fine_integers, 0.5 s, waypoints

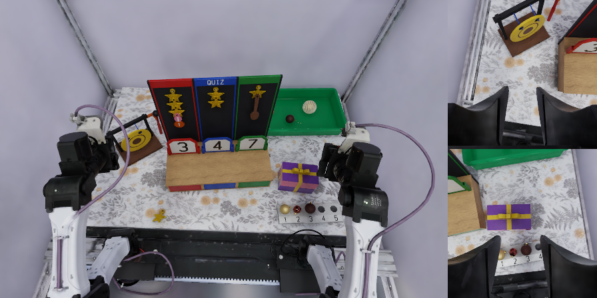R 227 -331 303, 81 -9 -57, -11 -99 0, 54. L 227 341 300, 80 13 -58, 15 -99 -1, 39. Camera -148 -20 999, 51 1 -86, 4 -100 1
22693,-33086,30317,27382,-1455,14252,5425,22685,34137,29985,-27178,-2023,-13923,3869

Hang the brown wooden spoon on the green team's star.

22690,-33080,30296,27391,-1448,14247,5484,22587,33799,30615,-27283,-1834,-14110,3850
